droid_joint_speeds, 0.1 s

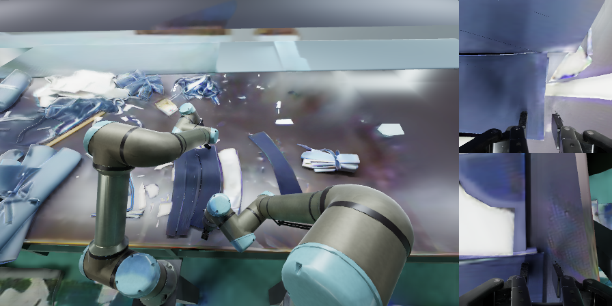R joints 133 -80 138 -161 -83 -29, 207 119 31, 8 24 -97, -96 29 0, 31. L joints 73 -50 85 -135 -103 54, 721 155 34, 9 -25 -96, 95 32 0, 31. Camera -93 1 915, 65 2 -76, 1 -100 -2

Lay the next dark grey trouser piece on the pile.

[0.00, 0.00, 0.01, -0.01, 0.00, 0.00, 0.69, -0.01, 0.01, -0.01, 0.00, 0.01, 0.00, 0.69]
